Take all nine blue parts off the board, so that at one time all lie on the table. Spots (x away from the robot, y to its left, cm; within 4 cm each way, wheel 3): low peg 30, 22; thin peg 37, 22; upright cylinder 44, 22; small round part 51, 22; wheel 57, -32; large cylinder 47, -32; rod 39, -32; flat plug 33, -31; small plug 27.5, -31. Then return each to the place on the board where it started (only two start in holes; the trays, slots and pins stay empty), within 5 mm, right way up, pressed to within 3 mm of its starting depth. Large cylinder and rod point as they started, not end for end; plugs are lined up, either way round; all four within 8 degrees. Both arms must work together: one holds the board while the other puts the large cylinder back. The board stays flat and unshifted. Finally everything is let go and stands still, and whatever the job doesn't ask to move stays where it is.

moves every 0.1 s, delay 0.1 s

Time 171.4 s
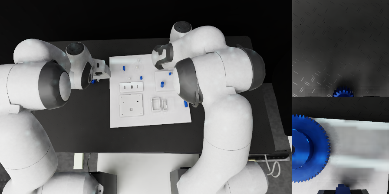C569 R532760395500600500599500515011e541627313 L428761371500600499600500508036e425620302

R500500498500500500519 L500501500500500500463
R500500499500500500518 L500501500500500500477
L500501500500500500486
L500501500500500500486
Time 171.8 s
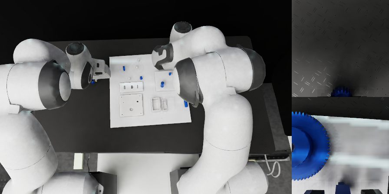C569 R532760394500600500599500515030e541627313 L428761371500600499600500508014e425620302

L500501500500500500486
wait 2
R500494500 L500495500
R500489500 L500489500
R502478498 L503476501
R503470495 L507465501
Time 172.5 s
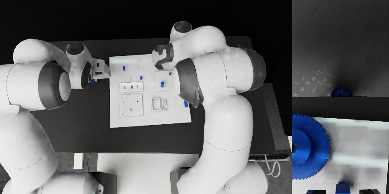C569 R532759395500600500599500515029e541626312 L428760371500600499600500508014e426619301

R515471480499501502500 L525460504
R527476467499502504500 L543460505
R539485453498502506520 L561469507
R545491446499502508520 L573479509
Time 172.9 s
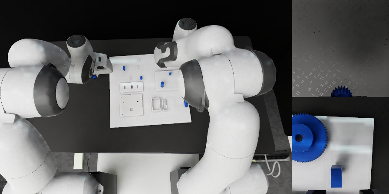C569 R537751389497600499599503513039e545619306 L436749373500600499600500508014e429615295

R546495445500502508510 L577490513
R545497446501502508500 L577497517
R541497449501501508500 L575501520
R537497453502501507500 L575506523
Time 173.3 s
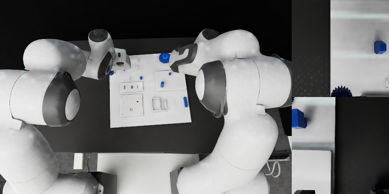C569 R552750373488599497599513509048e554613299 L459743375500600500600500508014e436614293

R531497461502501507500 L575510525
R526497468502502507500 L577513526
R518497478502501505500 L578516526
R512498486 L579517526
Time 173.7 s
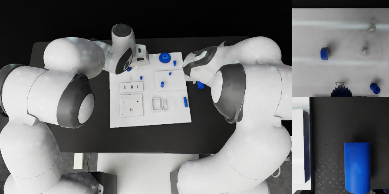C569 R562750361480598497598520507048e559609294 L480743380500600500600500508014e444618296

R505498494 L576520525
L573522524
R499499503 L561528522
R499499504 L550533520
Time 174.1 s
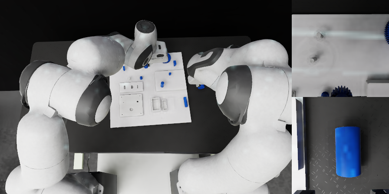C569 R563750359479598497597521506048e561608292 L500745384499600500600501508014e452625301

R501499504 L532533516
R501499504 L519532513
R502499503 L510524511
R501500502 L508516510
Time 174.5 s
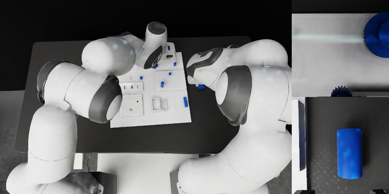C569 R563750359479598498597521507048e561608292 L506752386499600499600501508014e456631304

L508511509
L508508508
L507509508
L507509507
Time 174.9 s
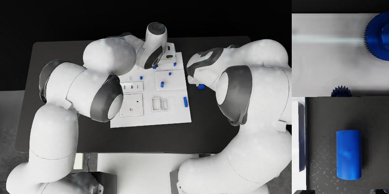C569 R564750359479598498597521508048e561608292 L506752387499600499600501508014e456633305

L506509506
L506508504
L504505502
L503502501
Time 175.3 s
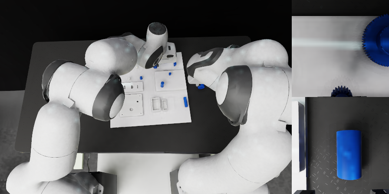C569 R563750360479598498597521508048e561608292 L507755388500600499600500508014e457635306

hold
L499497500
L498497500
L498498499
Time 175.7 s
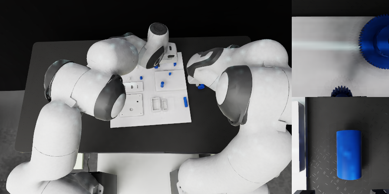C569 R563750360479598498597521508048e561608292 L508755389500600499600500508014e458636307

L498498498
L499498498
L499498498
L499498498
L499498498
L499498498
L499498498
L499498498
L499498498
L499498498
L499498498
L499499497
L499500497
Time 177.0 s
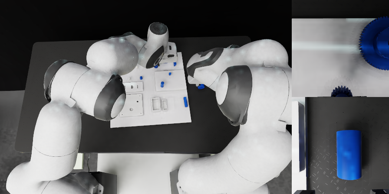C569 R564750360479598498597521508048e561608292 L508754389500600500600500508014e457636307

L499500498
R499507511 L499505499
R499512519 L499508500
R498515521 L500510500
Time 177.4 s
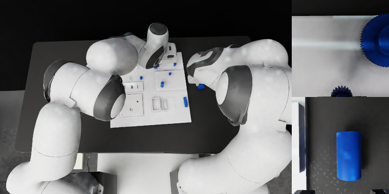C569 R564750361479598499597521508048e561609293 L507755388499600499600501507014e457635306

R498520520 L501511501
R497523517 L502511502
R497522514 L503512504
R497519512 L503512505
